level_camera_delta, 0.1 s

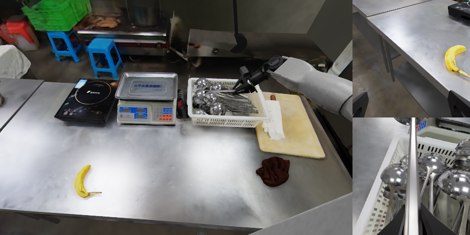R 292 579 660, -76 65 -9, -18 -8 98, 16. L -362 619 -3, -68 37 64, 68 0 73, 89. Base. Head -47 50. Camera 793, 0 76 65, 100 -1 0

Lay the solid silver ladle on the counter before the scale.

R502486495499504505484 B500500500
